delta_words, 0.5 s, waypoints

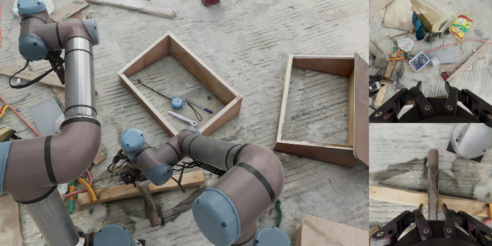R -162 1250 568, 0 100 0, -94 0 -34, 58. L -447 969 856, 0 100 0, -51 0 86, 69. Camera 1305, 0 83 56, 100 0 0

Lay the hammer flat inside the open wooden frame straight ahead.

R down 14 near 1 close 40 L right 0 tipaway 0 open 1
